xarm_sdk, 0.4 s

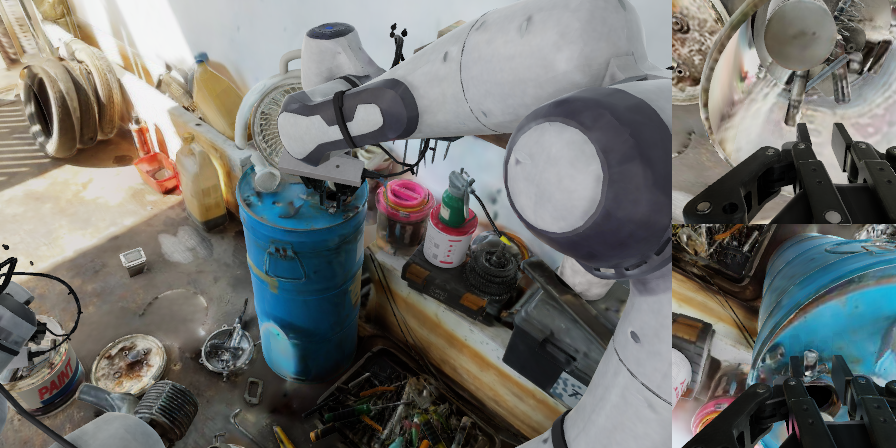R 589 -24 581, 12 -3 -99, 29 96 0, 28. L 552 697 173, 36 6 -93, -18 98 0, 23. Camera -110 5 1150, 74 -4 -67, -3 -100 2
right.set_servo_cartesian([589.1, -23.6, 581.1, 179.9, 7.1, 163.3])
right.set_gripper_position(273)
left.set_servo_cartesian([552.0, 696.6, 173.1, -179.8, 21.2, -169.3])
left.set_gripper_position(221)

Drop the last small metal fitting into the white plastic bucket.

right.set_servo_cartesian([587.5, -22.5, 560.2, 179.8, 6.8, 163.8])
right.set_gripper_position(272)
left.set_servo_cartesian([551.8, 696.6, 173.0, -179.8, 21.2, -169.3])
left.set_gripper_position(216)
